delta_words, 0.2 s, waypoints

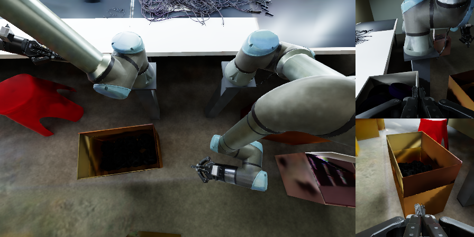R 111 794 -13, -77 62 16, 20 0 98, 0. L -536 580 480, 91 42 -4, -8 9 -99, 4. Camera 1296, 3 95 30, 100 -3 0

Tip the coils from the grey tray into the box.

R right 0 tipaway 0 L left 21 down 22 near 74 ccw 3 close 4
